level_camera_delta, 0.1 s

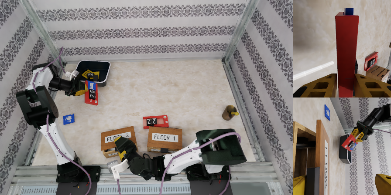R -145 746 253, -74 20 65, -5 -97 25, 71. L -356 761 563, 71 69 17, 69 -72 5, 16. Camera 893, -2 83 56, 100 3 0

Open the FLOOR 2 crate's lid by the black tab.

R500481521491500497499 L500500500500500500484
